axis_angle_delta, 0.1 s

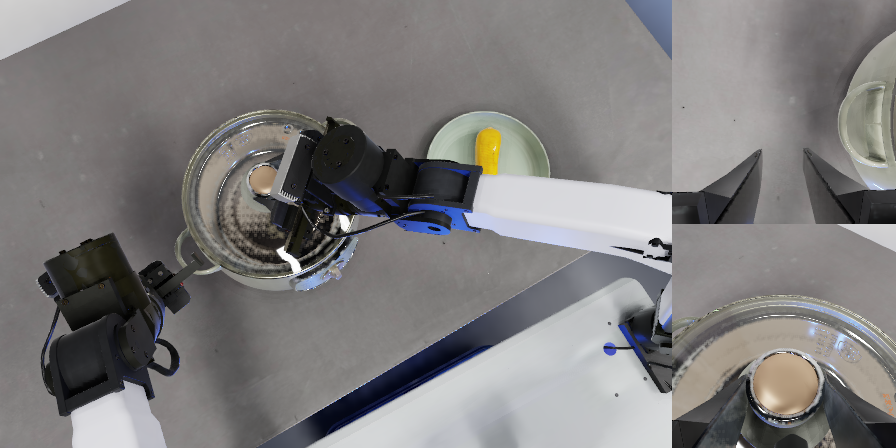R 404 112 182, 57 58 -58, 71 -70 0, 46. L 342 304 169, 35 8 -93, 23 -97 0, 25. Camera 184 124 809, 21 -10 -97, -45 -89 0

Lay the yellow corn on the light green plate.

right position: -0.3 -0.5 -2.1; rotation: -0.71 0.71 0.00 3.5; gripper: 6.2
left position: 0.0 0.0 0.0; gripper: 2.5
